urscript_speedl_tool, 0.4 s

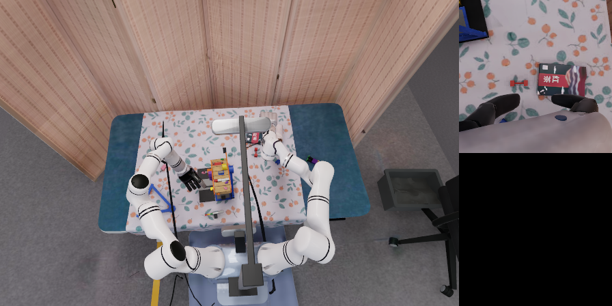R 134 1129 733, -34 93 12, 10 -9 99, 38, tips -9 94 124, -21 125 149, -26 82 95, -39 82 75, -56 86 66. L -134 1178 437, 92 12 -37, -2 97 26, 7, tips 12 97 107, 37 114 136, 39 81 90, 54 82 79, 65 87 60. Camera 1359, -2 89 46, 100 2 0

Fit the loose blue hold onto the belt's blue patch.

speedl(in_tool([-0.104, -0.043, 0.035, -0.15, 0.12, 0.45]), a=5) # right
rq_move(142) # right
set_thumb([0.000, 0.000, 0.000]) # right
set_index([0.000, 0.000, 0.000]) # right
set_middle([0.000, 0.000, 0.000]) # right
set_ring([0.000, 0.000, 0.000]) # right
set_little([0.000, 0.000, 0.000]) # right
speedl(in_tool([0.000, 0.000, 0.000, 0.00, 0.00, 0.00]), a=5) # left
rq_move(255) # left
set_thumb([0.000, 0.000, 0.000]) # left
set_index([0.000, 0.000, 0.000]) # left
set_middle([0.000, 0.000, 0.000]) # left
set_ring([0.000, 0.000, 0.000]) # left
set_little([0.000, 0.000, 0.000]) # left
